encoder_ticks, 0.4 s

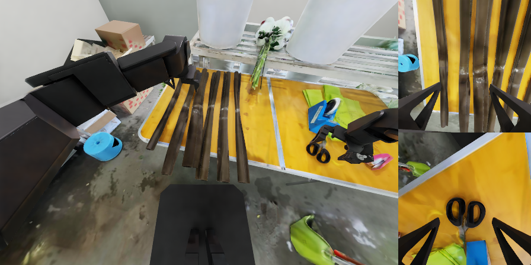R joints -51 84 77 -105 61 55 -49, 382 -484 40, -5 5 -100, 65 76 1, 99. L joints 69 -20 -74 84 63 50 -88, 643 86 124, 17 -3 -98, -18 -98 0, 99. Torso joints 120. Base. Camera 217 23 456, 50 0 -86, 0 -100 0
1471,3004,2923,852,2747,2671,1492,99,2833,1816,1201,3008,2769,2615,1044,99,120,0,0,2048

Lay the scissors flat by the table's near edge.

1483,3004,2930,854,2743,2654,1504,99,2833,1816,1201,3008,2769,2615,1044,99,120,0,0,2048
